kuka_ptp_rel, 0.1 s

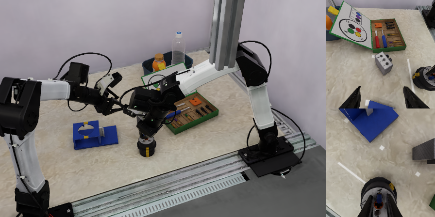R joints 73 109 81 -41 14 32, 171 7 82, 33 26 -91, 61 -79 0, 21. L joints -34 99 64 -11 41 33, 299 60 146, 7 -84 -55, -100 -8 1, 59. Camera -643 245 909, 72 -27 -64, -36 -93 -1

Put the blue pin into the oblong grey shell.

R: PTP_REL {A1 -0.09, A2 0.03, A3 0.16, A4 -0.22, A5 -0.05, A6 -0.10}
R: GRIP(17.3)
L: GRIP(59.7)
